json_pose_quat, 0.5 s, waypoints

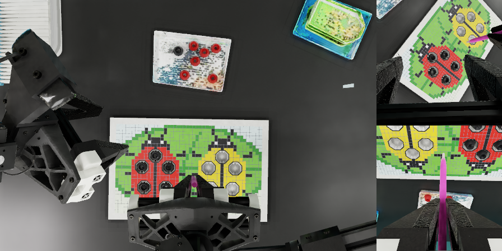R -77 -12 121, 37 -2 -93, 0 100 -2, 7. L -3 95 169, 9 -65 -75, -73 -56 39, 59. Camera -4 -2 730, 1 -1 -100, -1 -100 1
{"right": {"position": [-0.077, -0.012, 0.121], "rotation": [0.186, -0.002, 0.982, -0.009], "gripper": 0.007}, "left": {"position": [-0.003, 0.095, 0.169], "rotation": [0.302, 0.864, -0.361, 0.180], "gripper": 0.059}}

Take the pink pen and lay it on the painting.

{"right": {"position": [0.045, -0.038, 0.128], "rotation": [0.186, 0.005, 0.983, -0.003], "gripper": 0.000}, "left": {"position": [0.016, 0.155, 0.179], "rotation": [0.397, 0.665, -0.534, 0.339]}}
